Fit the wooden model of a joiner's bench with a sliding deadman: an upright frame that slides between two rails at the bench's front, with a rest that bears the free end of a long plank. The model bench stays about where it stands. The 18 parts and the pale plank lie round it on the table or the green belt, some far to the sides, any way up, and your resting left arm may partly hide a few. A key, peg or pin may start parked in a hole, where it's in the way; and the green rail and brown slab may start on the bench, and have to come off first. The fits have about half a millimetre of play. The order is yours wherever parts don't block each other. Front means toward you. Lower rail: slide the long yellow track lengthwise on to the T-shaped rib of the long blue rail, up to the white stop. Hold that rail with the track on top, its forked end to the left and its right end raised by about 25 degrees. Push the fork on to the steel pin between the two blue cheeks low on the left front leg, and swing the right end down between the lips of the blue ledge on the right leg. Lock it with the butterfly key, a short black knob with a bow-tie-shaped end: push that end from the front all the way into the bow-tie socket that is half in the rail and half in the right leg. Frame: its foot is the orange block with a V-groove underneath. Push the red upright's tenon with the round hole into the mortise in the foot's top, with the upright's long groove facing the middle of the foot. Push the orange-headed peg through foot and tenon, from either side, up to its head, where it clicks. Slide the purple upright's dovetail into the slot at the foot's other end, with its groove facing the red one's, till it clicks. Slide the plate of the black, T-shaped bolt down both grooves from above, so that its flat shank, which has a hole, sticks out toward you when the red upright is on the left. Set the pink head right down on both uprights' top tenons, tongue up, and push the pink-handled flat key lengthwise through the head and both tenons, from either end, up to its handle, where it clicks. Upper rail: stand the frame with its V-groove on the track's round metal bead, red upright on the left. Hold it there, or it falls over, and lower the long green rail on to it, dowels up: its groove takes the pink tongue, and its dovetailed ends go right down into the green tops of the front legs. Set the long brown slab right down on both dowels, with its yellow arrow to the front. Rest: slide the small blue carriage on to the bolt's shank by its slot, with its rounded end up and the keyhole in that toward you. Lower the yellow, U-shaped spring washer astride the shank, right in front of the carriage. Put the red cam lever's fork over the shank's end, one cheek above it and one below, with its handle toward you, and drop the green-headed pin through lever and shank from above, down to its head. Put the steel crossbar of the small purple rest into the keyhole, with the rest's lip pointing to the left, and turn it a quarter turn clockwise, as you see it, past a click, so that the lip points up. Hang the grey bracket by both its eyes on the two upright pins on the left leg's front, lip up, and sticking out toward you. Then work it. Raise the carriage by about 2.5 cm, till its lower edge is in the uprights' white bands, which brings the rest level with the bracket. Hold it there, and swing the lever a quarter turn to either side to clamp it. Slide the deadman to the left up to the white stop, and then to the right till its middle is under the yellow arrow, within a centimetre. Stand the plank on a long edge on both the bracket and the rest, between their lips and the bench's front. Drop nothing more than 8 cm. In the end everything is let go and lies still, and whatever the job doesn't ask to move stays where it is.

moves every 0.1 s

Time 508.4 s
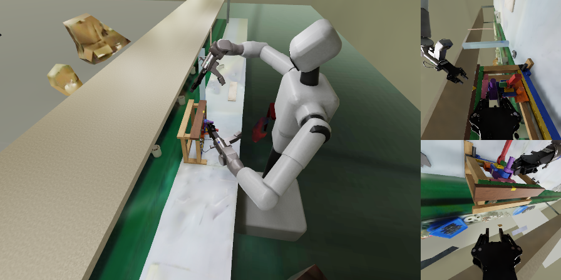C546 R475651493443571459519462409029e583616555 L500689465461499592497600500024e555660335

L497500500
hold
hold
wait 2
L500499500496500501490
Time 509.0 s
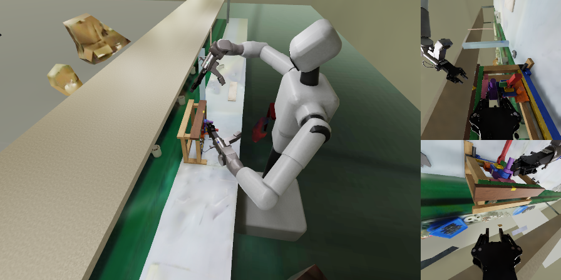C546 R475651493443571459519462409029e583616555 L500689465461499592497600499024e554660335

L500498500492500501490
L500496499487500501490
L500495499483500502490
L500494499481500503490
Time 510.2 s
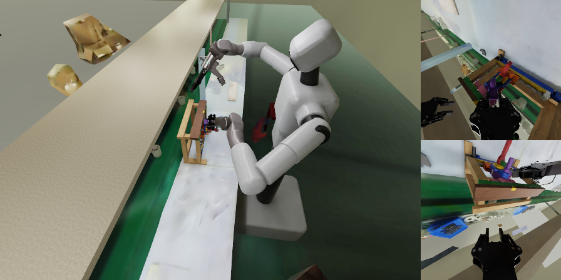C546 R475651493443571459519462409029e583616555 L500686466457560568491572431024e540640340

L500495504482500503490
L500495504482500503490
L500496505481500503490
L500496505481501503490
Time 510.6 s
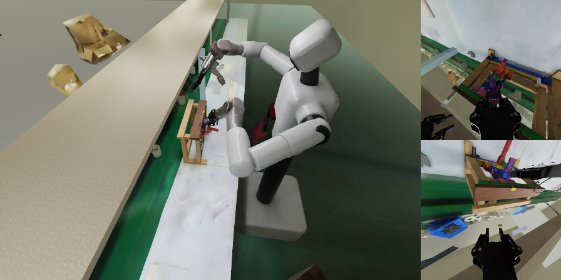C546 R475651493443571459519462409029e583616555 L500685467455575549489550414024e533632352

L500496505482501503490
L499497505482500503490
L500497506481500503490
L500497506481500503490e494464544
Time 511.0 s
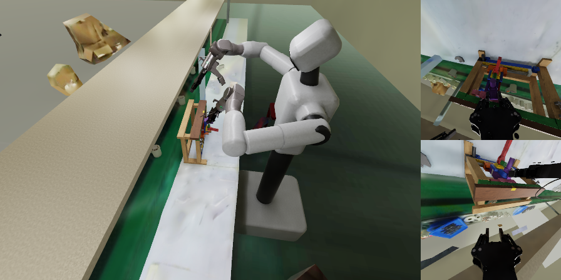C546 R475651493443571459519462409029e583616555 L501684469453584528488525404024e528624368

L499498506481501503490e498460545
L496497503482500504490
L497498503484500504490
L499500503488500503490e507472531
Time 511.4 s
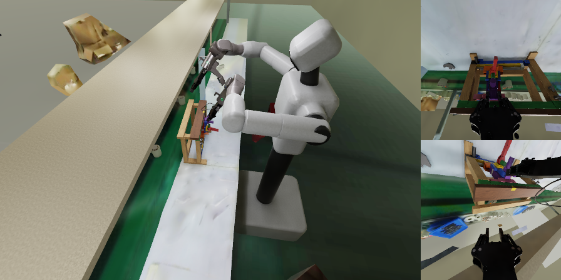C546 R475651493443571459519462409029e583616555 L501684471451587508488502401024e529612384

L498499501491500502490e508473525
L496498499495500502490
L496499499
L498501499
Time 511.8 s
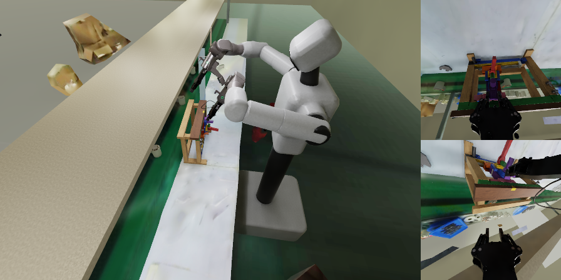C546 R475651493443571459519462409029e583616555 L500683471449586503488496401024e530606389

L499500499
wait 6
L499501499500500500514
L499501499500500500509
L500500499500500500507
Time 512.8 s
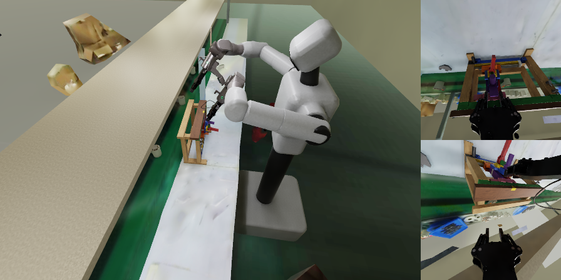C546 R475651493443571459519462409029e583616555 L500683471449586503487496401032e530606389

hold
hold
hold
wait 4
R506509510502496501531 L503495500
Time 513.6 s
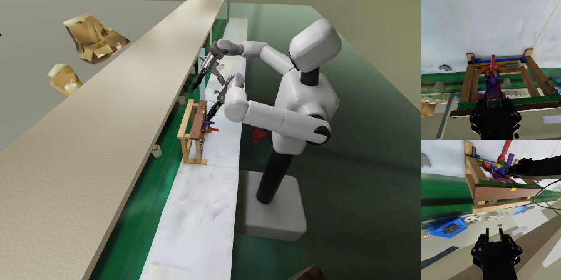C546 R476652494443571458521463409035e584617555 L500683471449586502487495401032e531605389

R512517519505491502531 L506490500
R520531533509486502519 L508484501e507476502
R525538539510482502500 L509483501e509470502
R526546544511482500500 L504483500
